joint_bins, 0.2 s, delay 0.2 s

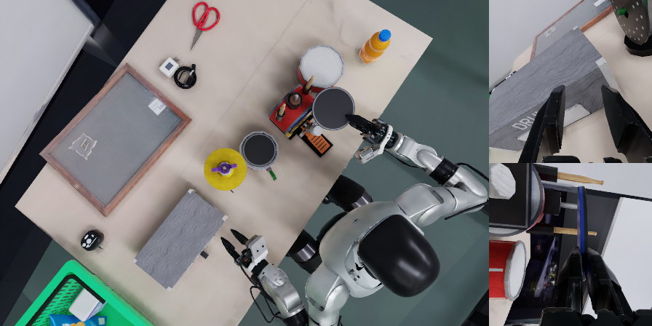R joints 35 -48 -8 -31 -55 -11 -23, 243 -195 184, 92 37 13, -19 11 98, 6. L joints 47 40 7 -48 -8 17 13, 215 246 103, 95 10 -29, -6 -86 -51, 34. Camera 257 149 1194, 7 -6 -100, -66 -75 0

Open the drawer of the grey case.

82 128 144 158 141 144 165 0 110 140 161 161 69 170 126 107
